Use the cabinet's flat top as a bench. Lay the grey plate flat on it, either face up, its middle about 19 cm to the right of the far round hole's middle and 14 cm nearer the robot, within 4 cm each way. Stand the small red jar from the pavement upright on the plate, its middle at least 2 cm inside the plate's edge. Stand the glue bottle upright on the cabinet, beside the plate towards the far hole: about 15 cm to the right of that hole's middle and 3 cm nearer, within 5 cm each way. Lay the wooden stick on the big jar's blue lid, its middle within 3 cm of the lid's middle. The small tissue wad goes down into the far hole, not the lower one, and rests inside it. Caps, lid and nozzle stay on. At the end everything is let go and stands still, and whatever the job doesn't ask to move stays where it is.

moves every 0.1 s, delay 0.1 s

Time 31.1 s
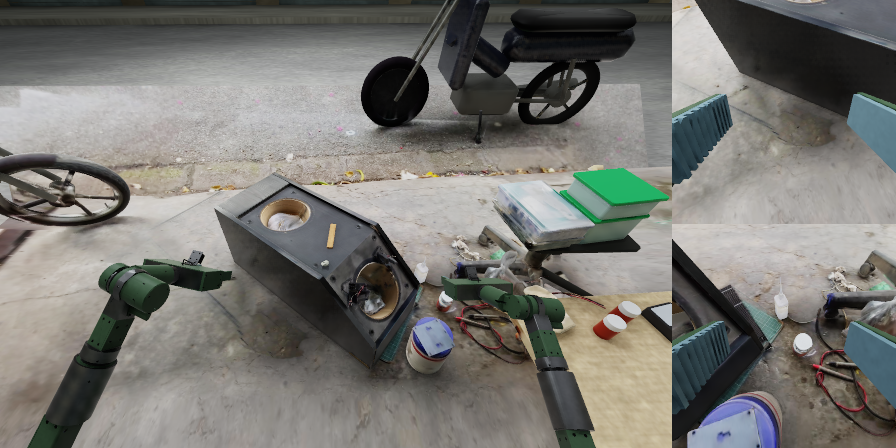C543 R595691384498567574600501502086e602655248 L417659369516576562597500476086e385652259 E500543

B519503496
B519504496
B519504497
B519504497
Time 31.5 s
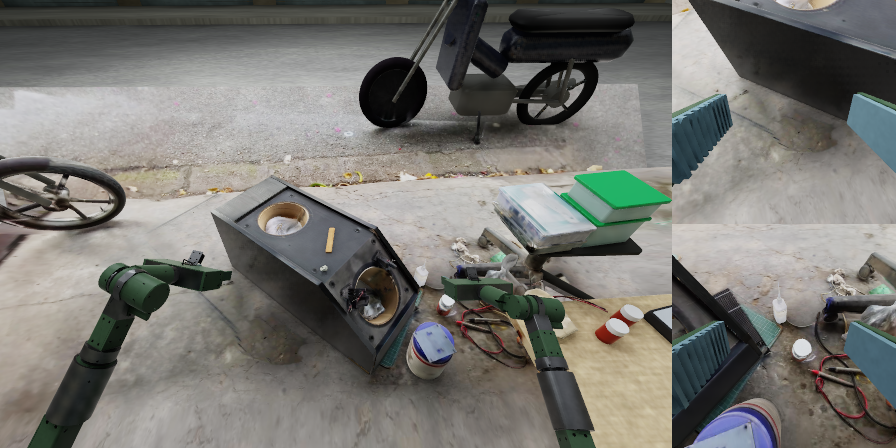C543 R596689391498567574600501502086e603653255 L418657375516576562597500476086e386650265 E500543

B519503497
B519503496
B519503496
B519504496
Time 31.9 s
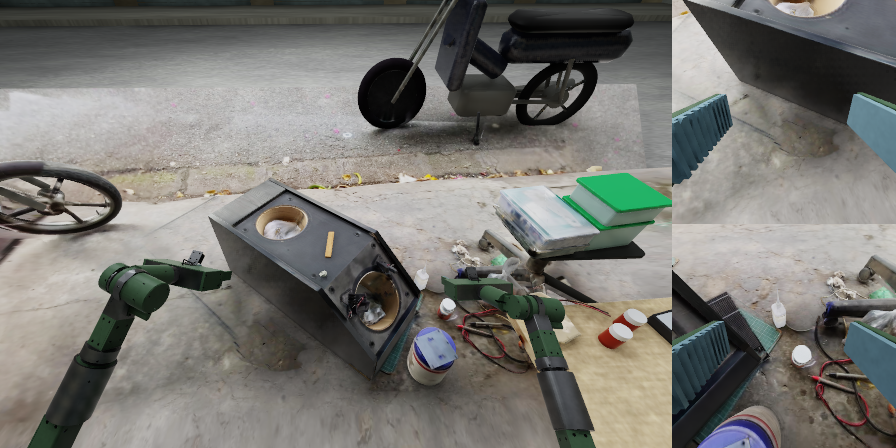C543 R595688387498567574600501502086e603653251 L417657371516576563597500476086e386649261 E500543

B519504496
B519504497
B519503497
B520503497
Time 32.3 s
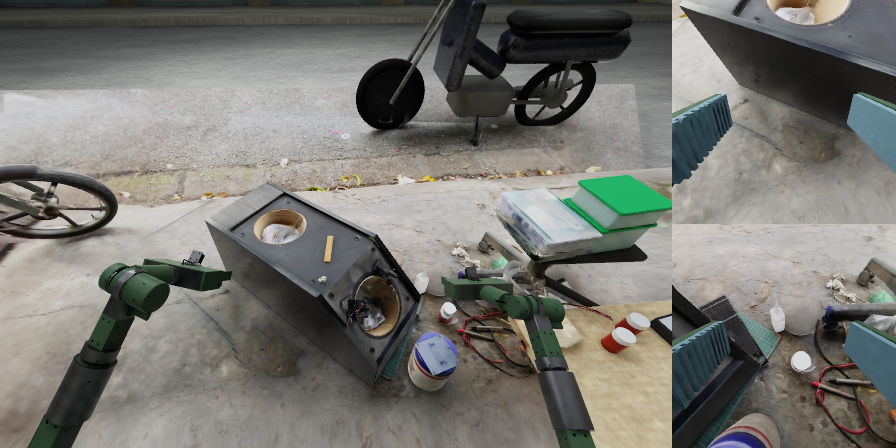C543 R596692389498567574600501502086e603656253 L418660372516576563597500476086e386653262 E500543

B520503496
B520504496
B519504496
B519504496
